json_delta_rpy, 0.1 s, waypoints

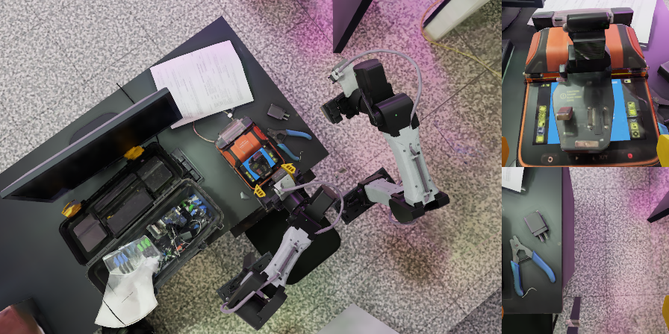R 280 -273 307, 47 0 -88, 2 -100 1, 94. L 219 -8 139, 90 5 -44, 5 -100 -2, 89. Camera 168 108 1429, 9 -7 -99, -59 -81 0

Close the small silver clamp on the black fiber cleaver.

{"right": {"position": {"x": 0.1, "y": 0.0, "z": 0.2}}, "left": {"position": {"x": 3.3, "y": 1.9, "z": 1.6}, "rotation": {"roll": -0.2, "pitch": 1.4, "yaw": 0.0}, "grip": 0.84}}
